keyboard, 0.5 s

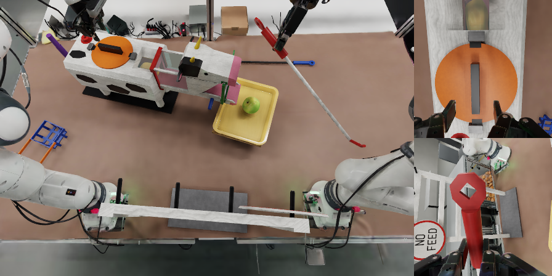R 191 451 438, -42 57 -71, 7 80 60, 20. L -434 606 666, 0 100 0, -25 0 -97, 51. Camera 1040, -2 94 35, 100 2 0

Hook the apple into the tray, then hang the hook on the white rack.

R> a33 r11 s45 i8 q15 j12 x20 L> x1
